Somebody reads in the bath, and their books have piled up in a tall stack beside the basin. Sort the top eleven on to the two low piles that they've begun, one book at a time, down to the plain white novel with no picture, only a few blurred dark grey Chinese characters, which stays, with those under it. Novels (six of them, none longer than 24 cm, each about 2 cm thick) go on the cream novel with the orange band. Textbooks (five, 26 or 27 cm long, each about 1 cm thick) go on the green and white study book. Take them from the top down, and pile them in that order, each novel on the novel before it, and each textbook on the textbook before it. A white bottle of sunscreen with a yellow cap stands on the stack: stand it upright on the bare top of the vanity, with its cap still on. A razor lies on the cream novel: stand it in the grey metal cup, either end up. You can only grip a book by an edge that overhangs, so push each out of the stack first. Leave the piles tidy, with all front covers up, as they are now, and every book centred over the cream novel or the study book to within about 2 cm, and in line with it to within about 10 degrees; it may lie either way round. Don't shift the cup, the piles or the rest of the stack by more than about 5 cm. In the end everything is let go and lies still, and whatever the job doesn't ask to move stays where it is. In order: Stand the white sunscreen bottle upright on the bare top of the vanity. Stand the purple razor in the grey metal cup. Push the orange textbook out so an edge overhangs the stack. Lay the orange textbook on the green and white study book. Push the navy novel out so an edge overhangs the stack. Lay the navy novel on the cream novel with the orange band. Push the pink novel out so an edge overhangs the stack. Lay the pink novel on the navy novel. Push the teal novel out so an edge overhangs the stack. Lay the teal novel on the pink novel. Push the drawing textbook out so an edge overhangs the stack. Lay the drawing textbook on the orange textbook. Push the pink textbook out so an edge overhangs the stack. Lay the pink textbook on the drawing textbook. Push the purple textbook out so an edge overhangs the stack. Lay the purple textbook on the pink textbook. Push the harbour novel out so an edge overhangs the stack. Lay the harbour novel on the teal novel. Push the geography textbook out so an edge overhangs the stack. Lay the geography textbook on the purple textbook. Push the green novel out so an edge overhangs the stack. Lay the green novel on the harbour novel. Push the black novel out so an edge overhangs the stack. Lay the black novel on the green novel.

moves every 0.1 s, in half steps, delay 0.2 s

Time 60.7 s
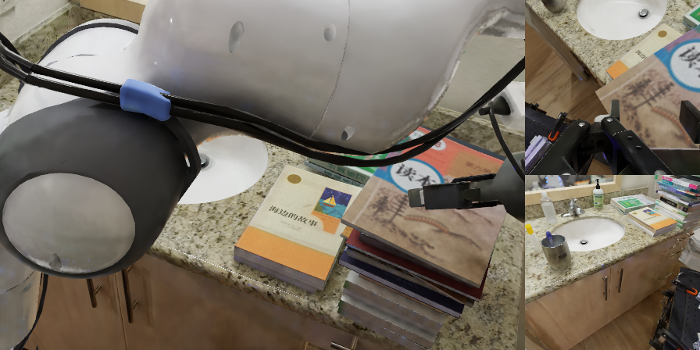C544 R561623377449564557586530542060e479565326

R487500479512540547500
R489498480513540548500
R492498480515540546500
R492498480515540546500
R495498479515540546500
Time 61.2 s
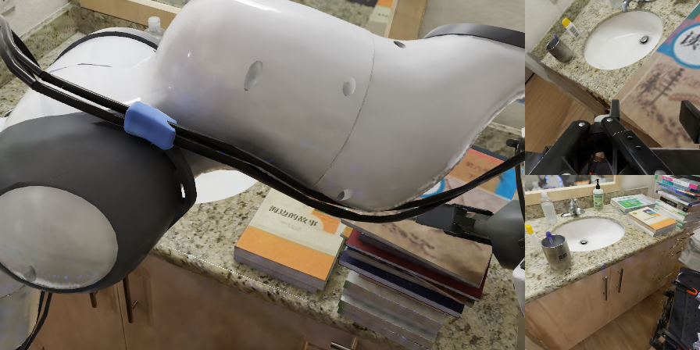C544 R559626372449547572582552524060e480565323

R495498479515540546500
R497500479515540546500
R500500478513540545500
R503500478515542546500
R504502476515542546500
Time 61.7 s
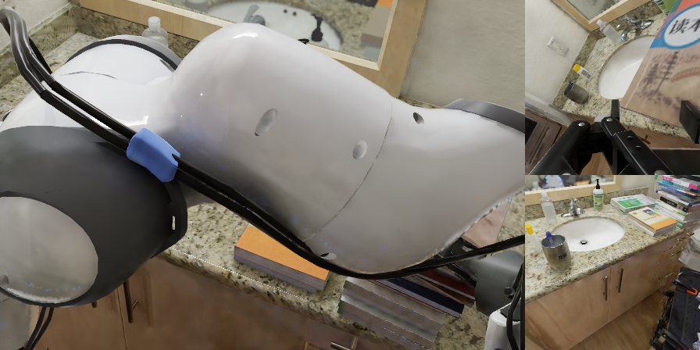C544 R558630367456530585567573509060e480564321

R505506475513542545500
R506514473512540547500
R512516475512542547500
R516518477511542544500
R521516476511544544500
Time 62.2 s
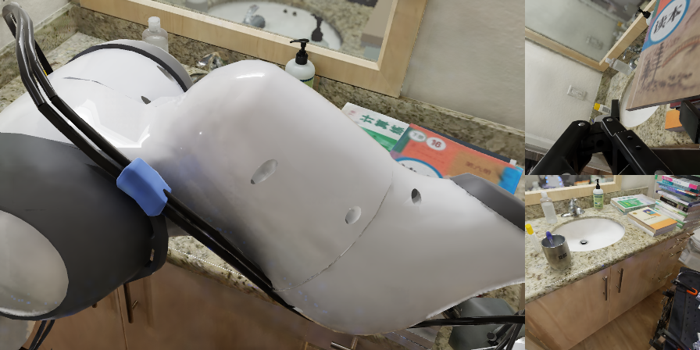C544 R557634363469514594544590501060e479563318

R522516474511544544500
R521514473511544544500
R520514470510544543500
R521510483509542540500
R521504495507538536500
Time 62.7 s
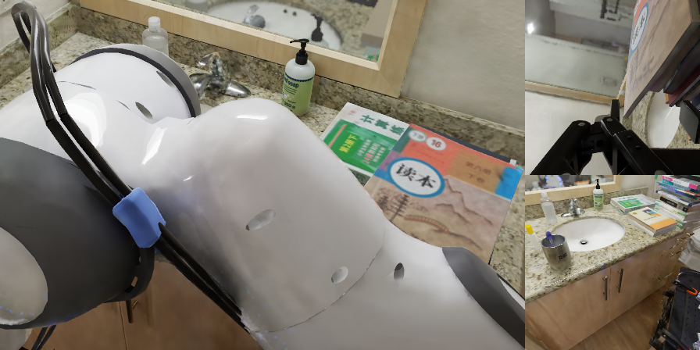C544 R558640359488503599516599499060e478563316

R520494521506528523500
R518486541504520512500
R517484538502514504500
R518484541502510501500
R521484536500510500500
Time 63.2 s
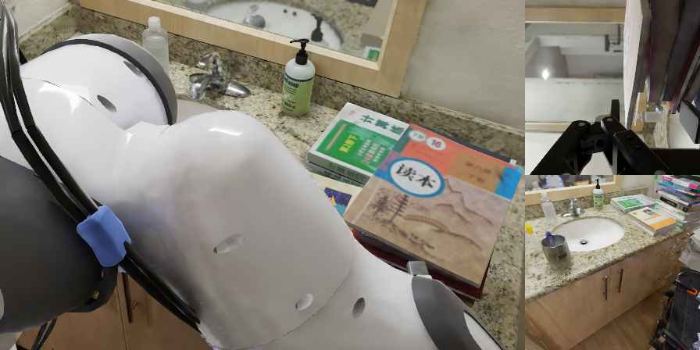C544 R559642362501500600500600500060e474561315

R522486532501510498500
R522488525501510498500
R520488521501510498500
R520490516501510498500
R520488516500510500500
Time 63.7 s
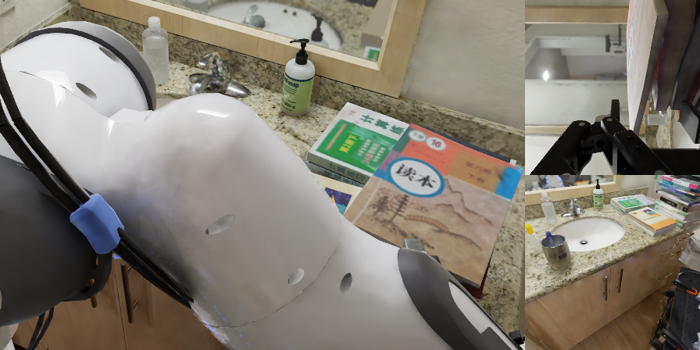C544 R559641368501500600500600500060e472560315

R522488517500510500500
R522488517501510498500
R522488517501510498500
R521490512501510498500
R520492506501510498500
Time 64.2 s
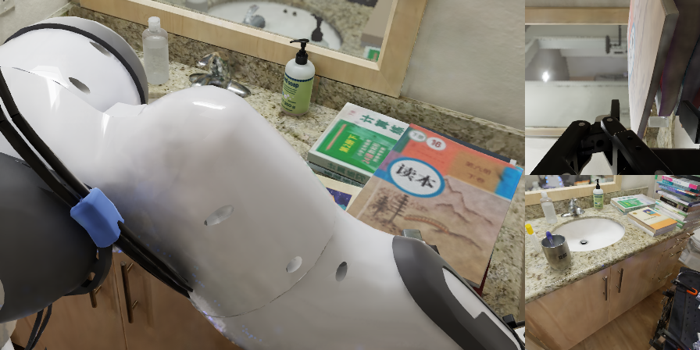C544 R559641372501500600500600500060e471560316

R519490501501510498500
R519490496501510498500
R519490496501508498500
R521490497501508498500
R517492497500508500500
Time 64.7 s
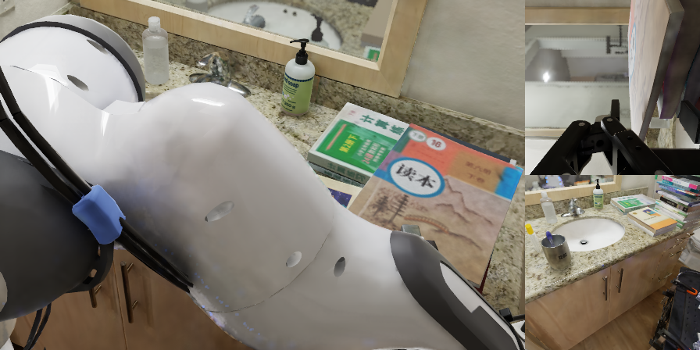C544 R560641373502499600500600501060e471560316

R511496498
R506496499
hold
hold
hold
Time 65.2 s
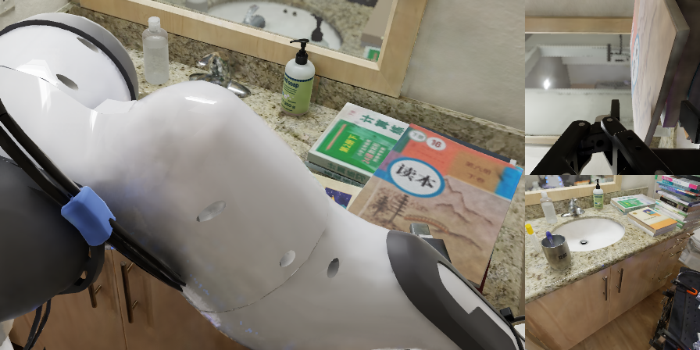C544 R562639373505499600500600501060e470559315

hold
hold
R498502496500500500460
R496502492500498500460
R495502494500498500460
R496500495500498500460
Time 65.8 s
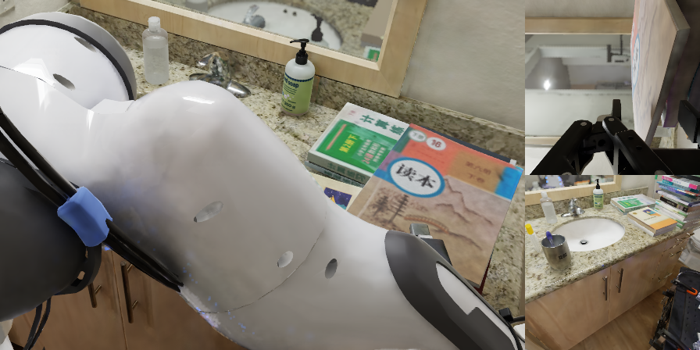C544 R562639372506499600500600501047e470559315

R495500497500498500464
R494500498500498500474
R494500498500498500484
R496500499501498498490
R490474500498494499490
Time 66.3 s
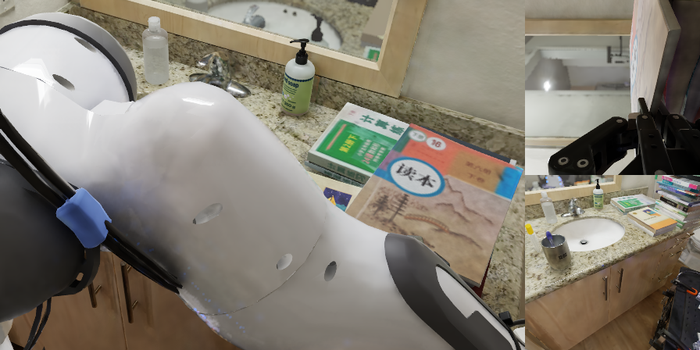C544 R562640372506499600500600501010e469559315

R484446502498490499490
R470428516493474500490
R462414527488462499490
R457416538486452500490
R454422546486448500490
R453440548484444499490
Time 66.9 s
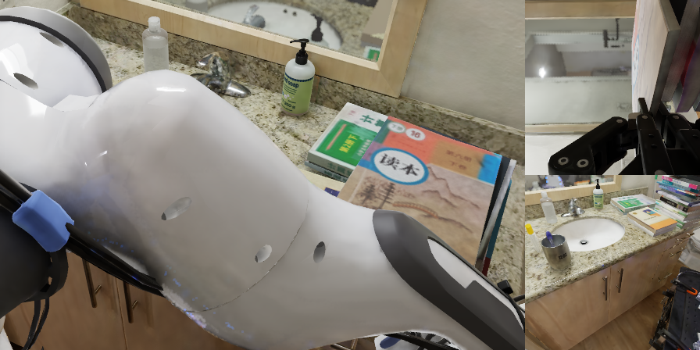C544 R556632375492504600499600495010e466558313

R456456547482444498490
R458472544480442494490
R463482540480442491490
R466492540479442488490
R469496539479444488490
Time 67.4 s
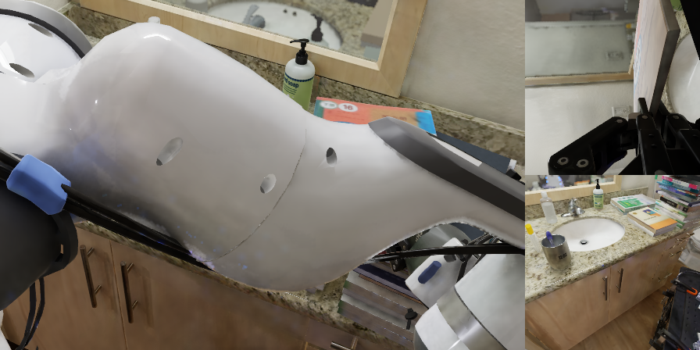C544 R546624383462516591505599485010e467558316

R470500537479444488490
R469502535478444485490
R470504533480442484490
R470506530480442484490
R471508529482442483490
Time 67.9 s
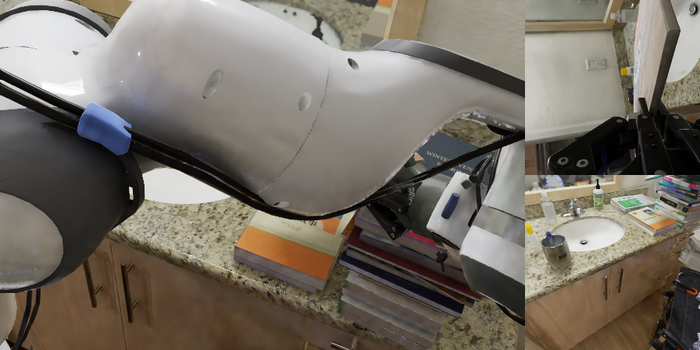C544 R538624390438532572519595475010e472561323

R472510527482442483490
R472510527482442483490
R473512525482442483490
R473512525482442483490
R473512525482442483490
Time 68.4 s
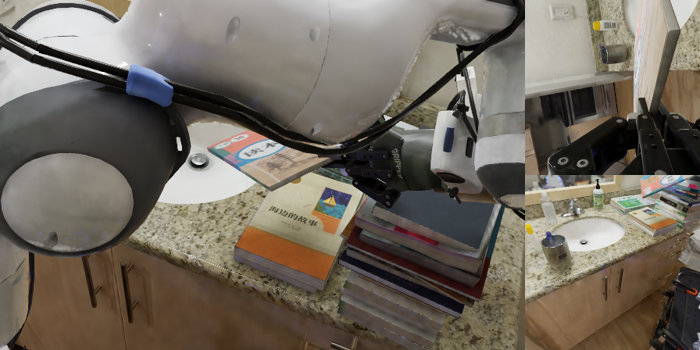C544 R530626396424548544539588472010e475564331

R474512524482442483490
R476512525482442483490
R477510523484442484490
R477510523484444484490
R479510524483444486490
